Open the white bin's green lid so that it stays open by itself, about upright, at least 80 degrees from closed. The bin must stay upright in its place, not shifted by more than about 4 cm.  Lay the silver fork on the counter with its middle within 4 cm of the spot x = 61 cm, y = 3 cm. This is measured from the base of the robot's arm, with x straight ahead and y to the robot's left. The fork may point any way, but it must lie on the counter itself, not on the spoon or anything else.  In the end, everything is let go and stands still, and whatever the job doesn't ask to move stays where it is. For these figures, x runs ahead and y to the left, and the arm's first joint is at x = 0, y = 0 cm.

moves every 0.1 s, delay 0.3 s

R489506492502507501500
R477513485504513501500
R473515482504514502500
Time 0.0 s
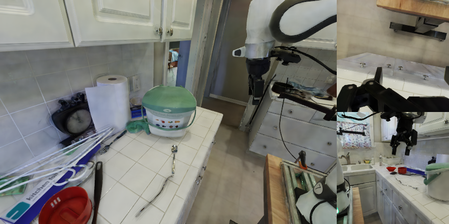C531 R590560380526597498470506405084e656467299

R467518478505517502495
R465520477505519503495
R469517480505518503500
R467518479505519503500
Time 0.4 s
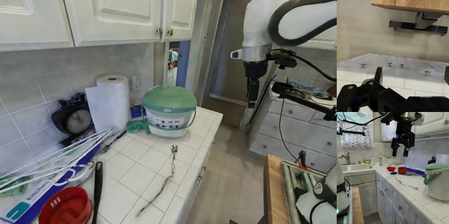C531 R586563376526597499461509409084e655466299

R465519478505520504500
R469517480504518504500
R467518478504519503500
R465519477505520503500
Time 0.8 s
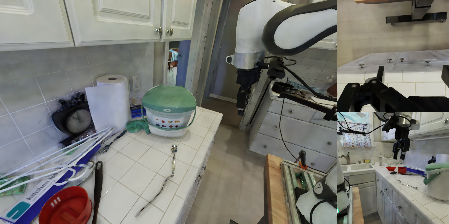C531 R577568370524597500445514418079e652466300

R469517480504518503500
R467518478505519503493
R466519477505520503493
R469517479504518503494
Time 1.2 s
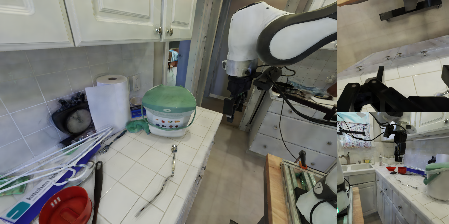C531 R567573364521598501430516430079e647465301

R467518478504519503500
R465519477504520503500
R468517480504518503500
R465517478504519503500
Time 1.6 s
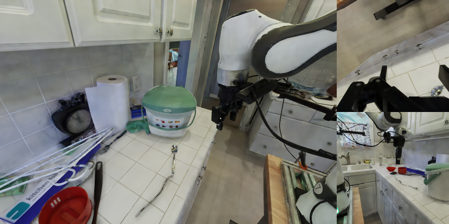C531 R559578358520598504419518444072e642464302

R462517477504520503500
R465515480503518503500
R463516479503519503493
R462518479504520503493
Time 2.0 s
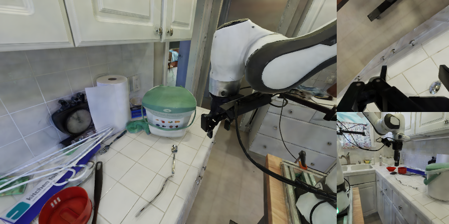C531 R550584351518598506410519461072e637464304

R465515482504518502495
R464517481504518502500
R461518482506519502500
R465516485505517502500
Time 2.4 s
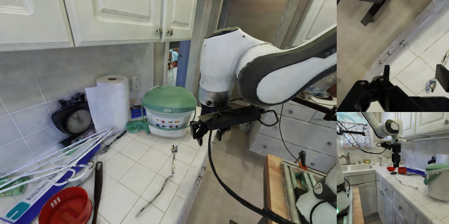C531 R541589345516598507404517480065e630464307

R463517483506518502495
R461518482506519502495
R465516484505517502500
R463518482505518502500
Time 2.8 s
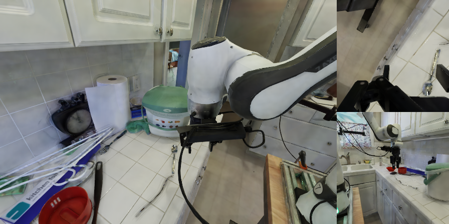C531 R533594338515598509401515498065e622466310

R461519481506519502500
R464517484505517502500
R462519482505518502496
R460520481506519502500
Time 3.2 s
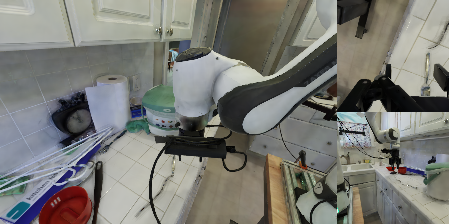C531 R524598332515598511402513517060e613468314

R464517484505517501500
R464521484505517501500
R465524485506518500500
R470522490505515500500
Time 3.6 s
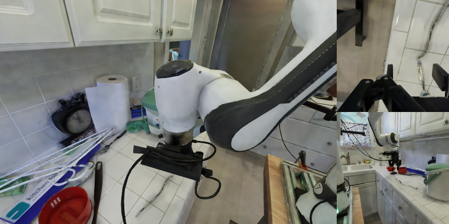C531 R514604326514598513407509535056e604472317

R470525489506516500494
R470525490506515500494
R472523491506514500495
R476523494505511499500
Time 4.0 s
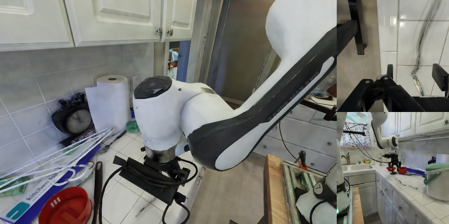C531 R506610320515598515414505550056e594477318

R481521498504509499500
R484518501504507499500
R487515503503505499500
R489512503503504499500
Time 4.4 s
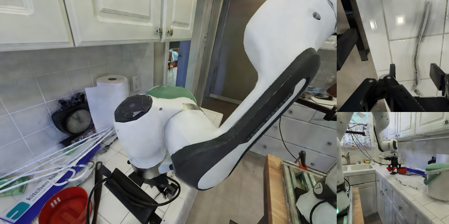C531 R500618316516597516421503561050e586483318

R491509503503503499500e489510491
R491508503503502500500e490508489
R492507501503502500500
R492507498502503500500
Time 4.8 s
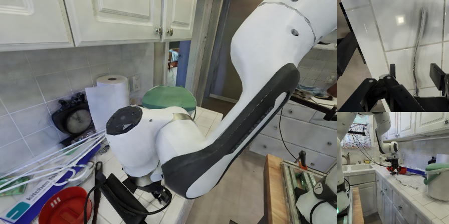C531 R497623315517597516424503565050e581487318

R492506497501503500500
R493504499
R494502500
R494501501
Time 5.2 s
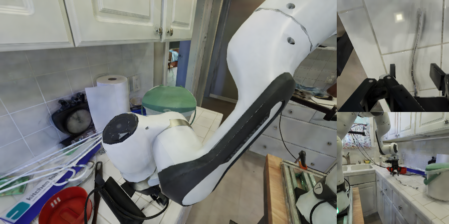C531 R496625316518597519425501566050e579489316

R495500500
R495499500
R497499499
R498500499
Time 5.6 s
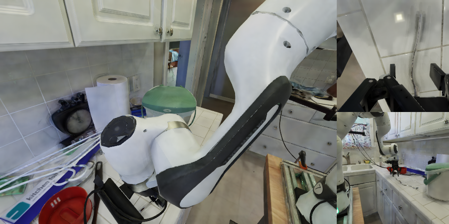C531 R496626315518597519425501566050e578490316

hold
hold
hold
hold
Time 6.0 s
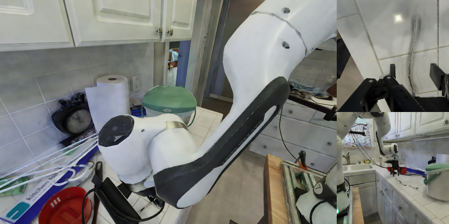C531 R494626315517597519426500567050e578490316

hold
hold
R501505501500499500487
R502509502499499500487
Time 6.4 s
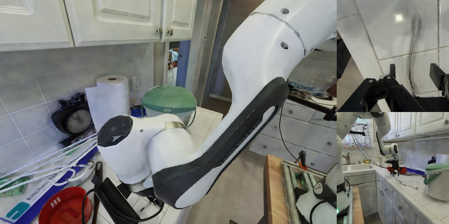C531 R494626315518597519426501567050e577491315

R502512503499499500489
R501513503
R500511502e497503494
R498510502e497502493
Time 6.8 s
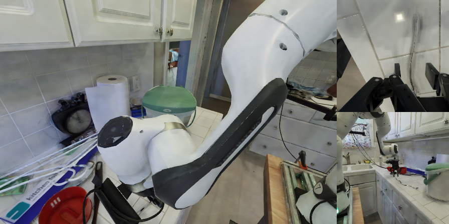C531 R495627316519596519426501568037e577491315

R497510501499498502500
R498510500499497502500
R498510501499497502500
R498508501499497502500
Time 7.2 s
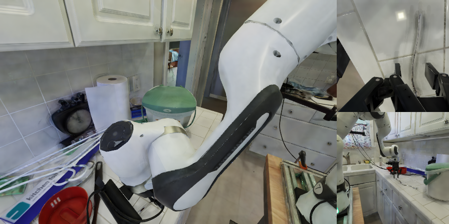C531 R496630317520596519427502568037e576492315

R498505501499497502500
R498503501499497502500
R497502500499497502500
R497502500499497502500
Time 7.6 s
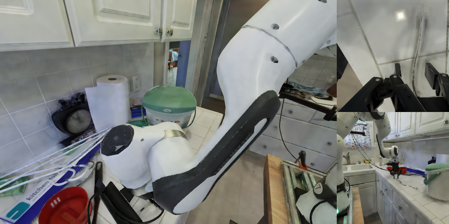C531 R496632317520596519427502568037e575493314

R498502500499498502500
R499502501
hold
R502501501
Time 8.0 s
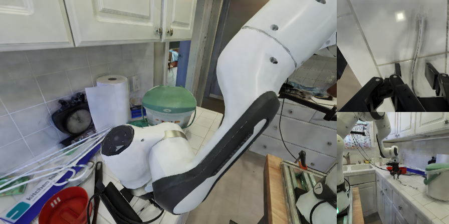C531 R496632317519596519426501567037e575493314

R502500500
hold
hold
hold
